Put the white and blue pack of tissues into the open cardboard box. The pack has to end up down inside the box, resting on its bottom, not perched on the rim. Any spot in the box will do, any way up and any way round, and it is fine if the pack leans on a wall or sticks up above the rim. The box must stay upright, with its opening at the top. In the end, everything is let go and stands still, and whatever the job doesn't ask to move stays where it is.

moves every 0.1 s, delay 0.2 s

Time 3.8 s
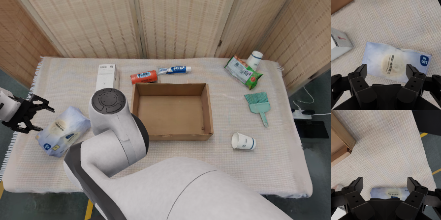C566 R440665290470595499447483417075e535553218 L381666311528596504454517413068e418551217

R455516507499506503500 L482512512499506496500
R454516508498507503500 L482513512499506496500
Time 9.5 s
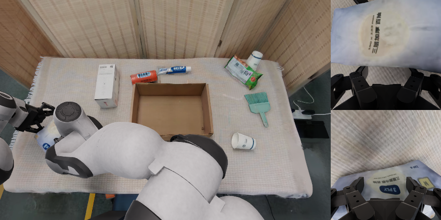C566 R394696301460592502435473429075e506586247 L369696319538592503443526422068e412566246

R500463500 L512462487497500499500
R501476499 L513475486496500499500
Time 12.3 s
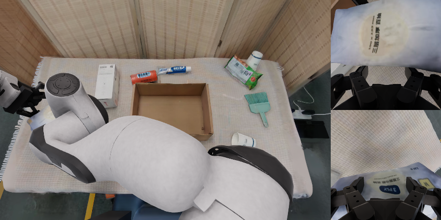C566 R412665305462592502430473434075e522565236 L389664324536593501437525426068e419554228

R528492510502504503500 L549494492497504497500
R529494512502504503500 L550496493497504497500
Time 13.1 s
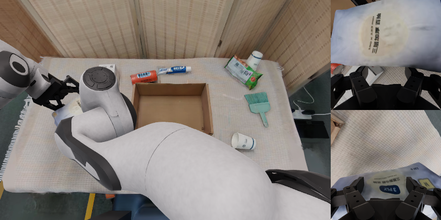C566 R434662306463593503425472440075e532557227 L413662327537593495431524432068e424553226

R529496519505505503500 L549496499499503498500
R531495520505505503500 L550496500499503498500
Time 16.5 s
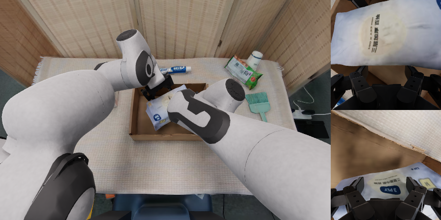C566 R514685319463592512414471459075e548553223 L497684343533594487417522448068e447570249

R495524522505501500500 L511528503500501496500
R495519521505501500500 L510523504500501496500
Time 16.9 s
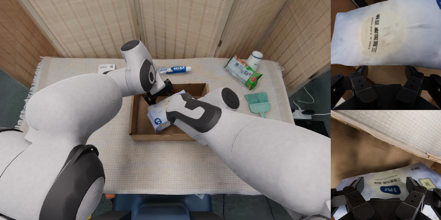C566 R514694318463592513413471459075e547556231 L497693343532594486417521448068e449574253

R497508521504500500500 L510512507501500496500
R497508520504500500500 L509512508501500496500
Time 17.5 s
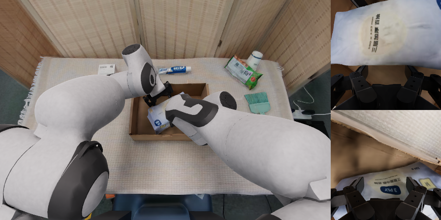C566 R514698318463592513413471459075e546557234 L497697343533593485417521448068e449575255

R499507517504500499500 L510511508502500496500
R499504517503500499500 L510508508502500496500
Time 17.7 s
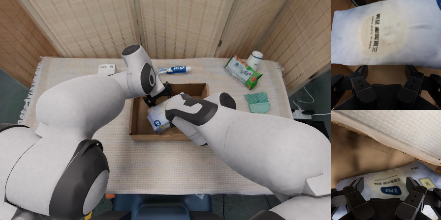C566 R515699318463592514413471459075e546558235 L497698343533593485417521448068e449576255

R498504516503500500500 L510507507502500496500
R498504515 L510507507502500496500
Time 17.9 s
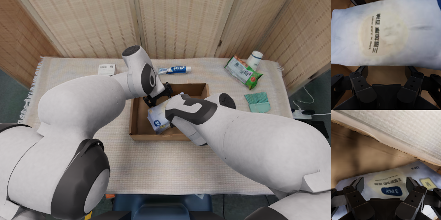C566 R515699319463592514413471459075e546558235 L497698343533593485417521448068e449576255

R498504515 L509507507502500496500
R498504514 L508506506501500497500
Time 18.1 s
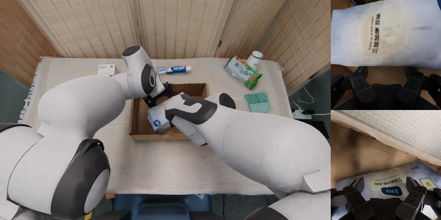C566 R515699319463592514413471459075e546558235 L497699344533593486417521448068e449576256

R498503511 L507504504
R497502510 L506503502
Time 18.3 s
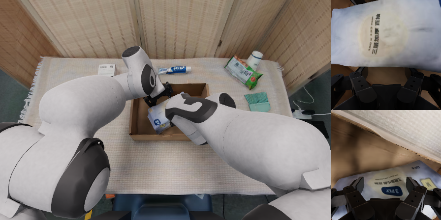C566 R515699320463592515413472459075e547558236 L497699345535593487418523448068e449577256

R497502509 L505502501
R497502508 L504502500
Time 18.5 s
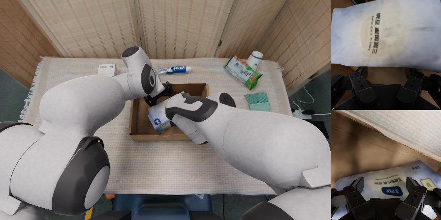C566 R515699321463592515413472459075e547558236 L498700345535593487418524448068e449578257

R496502508 L503501499
R496502507 L502500499
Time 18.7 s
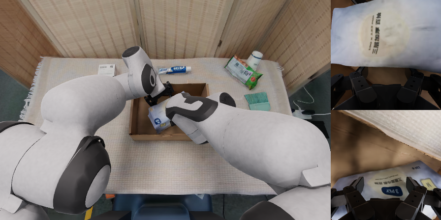C566 R515699321463592515413472459075e547558236 L498700346535593487418524448068e449578257

R496502507 L502500498
R496502507 L502500498
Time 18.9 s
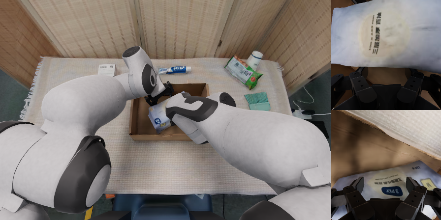C566 R515699321463592516413472459075e547558236 L499700346536593487418524448068e449578257

R496502507 L502500498
R496502507 L501500498
R496502507 L501500498
R496502507 L501500498
R496502507 L501500498
R496502507 L501500498
R498502503 L499500502
R500502499 L497500507
R503498495 L495496510
R505494491 L492492513
R505480488 L490477513
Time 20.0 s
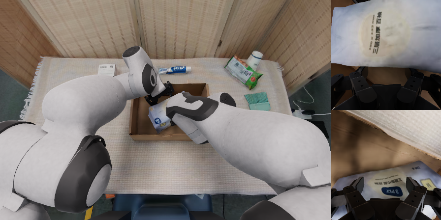C566 R515699321463591516413472459075e547558236 L499700347536592487418525448068e449579258

R506466484 L487463514
R507446480 L484444516
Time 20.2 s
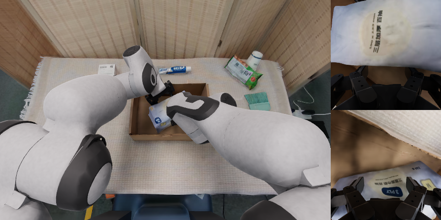C566 R516699321463591517413472460075e547558236 L499700347536592487418525449068e449579258

R507430475 L481428516
R509419470498499499509 L478417515500499503517
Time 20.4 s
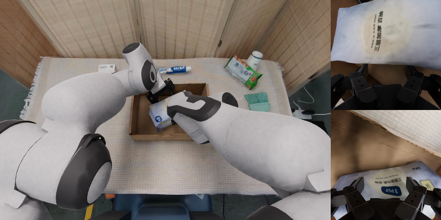C566 R516692322463591519413473459075e547555230 L500693350538591486418527449068e448578257

R511416465497499499509 L475413514500499504517
R511440465497499499507 L475436509500499505514
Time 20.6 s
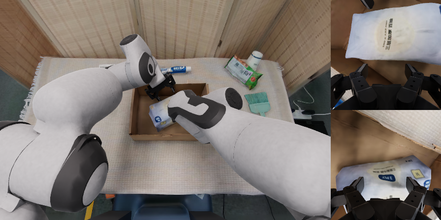C566 R516684322463591519413473458078e548553224 L500685352540591486418528449071e447576256

R510466467496499499500 L476462505500498506505
R509490470496499498500 L478484502500498506500
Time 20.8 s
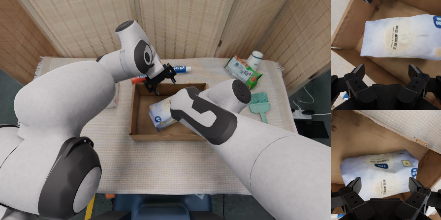C566 R517671321462590520413473458084e549550214 L500673354540590486418529450085e445573254

R508504474495499498500 L479497501499498506500
R507508477495499498500 L479499501499498506500
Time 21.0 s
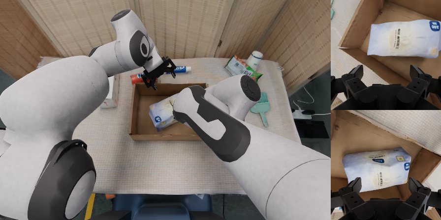C566 R517667319462590521413473458084e549549209 L499669354540591487418529450085e444572253

R506506480495499498500 L479498501499498506500
R505502484496499499500 L482497502500498505500
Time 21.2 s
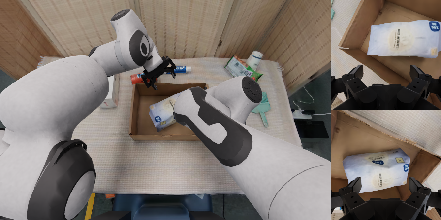C566 R518669317462591519413473458084e549549208 L498670354539591486418527450085e444572253

R502498489 L488495501500499503500
R500496494 L494494500
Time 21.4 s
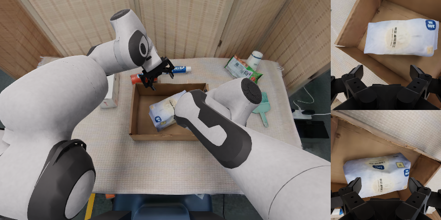C566 R519670315463591516413472459084e549549207 L495670354537592486418525449085e444572253

R499496497 L499494499
R498498499 L501496499
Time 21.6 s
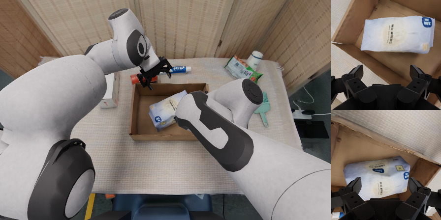C566 R519669314463592516413472459084e549549206 L494670354536592486418524448085e444572253

L502498499
R498501501 L502501499
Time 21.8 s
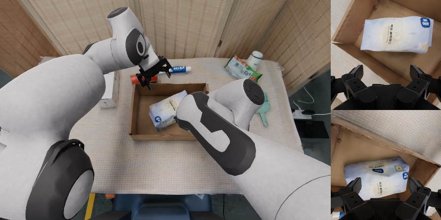C566 R519668313463591516413472459084e549548205 L494669354536592486418524448085e444572252

R499502502 L501502499
R499502502 L500502500
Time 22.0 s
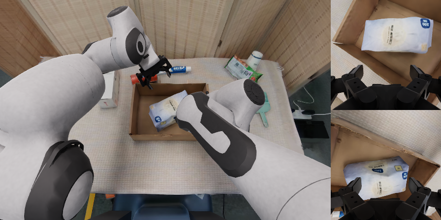C566 R519668313463591516413472458084e549548205 L494668354536592486418524449085e444571252

R500502502 L500502500
R500502502 L499502500
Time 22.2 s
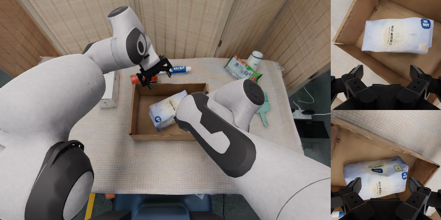C566 R519668313463591516413472458084e549548205 L494668354536592486418524449085e444571252

R500502502
R500502502
R500502502
R500502502
R500501502
R499500502
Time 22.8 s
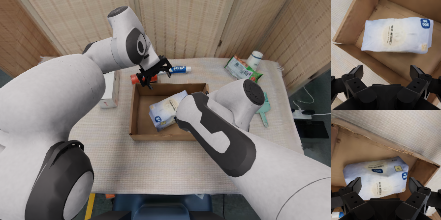C566 R519669313463591516413472459084e550548205 L494668354536592486418524449085e444571252

R499499503
R499499503
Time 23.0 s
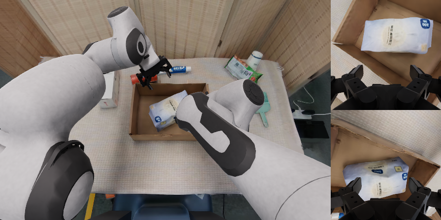C566 R519669313463592516413472459084e550548205 L494669354536592486418524448085e444571252

R500499503
R500499502
hold
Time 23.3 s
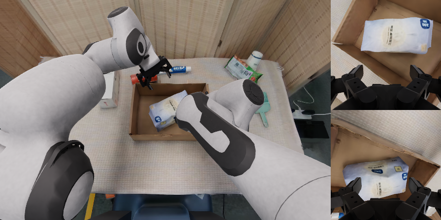C566 R519669313463591516413472458084e549548205 L494669354536592486418524448085e444571252

hold
hold
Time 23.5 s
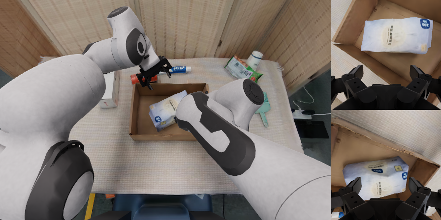C566 R519668313463591516413472458084e549548205 L494669354536592486418524448085e444571252

hold
hold
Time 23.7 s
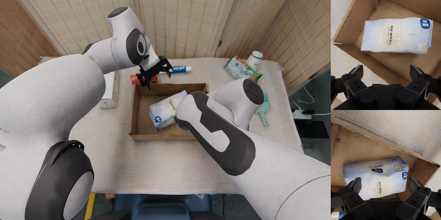C566 R519668314463591516413472458084e549548205 L494669354536592486418524448085e444571252

hold
hold
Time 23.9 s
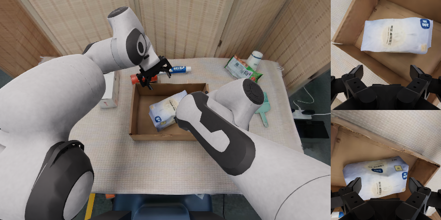C566 R519668313463591516413472458084e549548205 L494669354536592486418524448085e444571252

hold
hold
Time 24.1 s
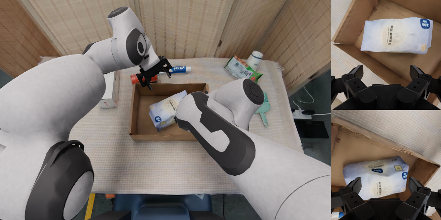C566 R519668314463591516413472458084e549548205 L494669354536592486418524448085e444571252

hold
hold
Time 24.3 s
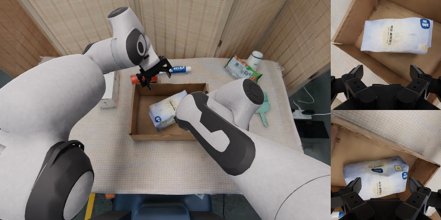C566 R519668314463591516413472458084e549548205 L494669354536592486418524448085e444571252

hold
hold
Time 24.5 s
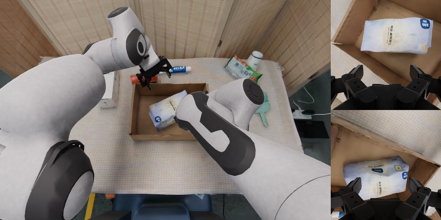C566 R519668314463591516413472458084e549548205 L494669354536592486418524448085e444571252

done
